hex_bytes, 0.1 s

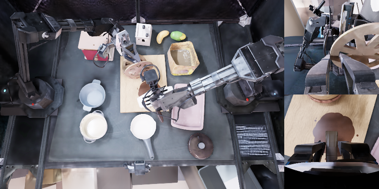R 39 805 264, -15 88 45, 94 -1 33, 24. L -21 672 364, 53 -1 -85, 0 100 -1, 16. Camera 874, 0 95 32, 100 1 0

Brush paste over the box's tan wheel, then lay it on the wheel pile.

8BF7C375880C8D87D8FFF800800800800800800FFF
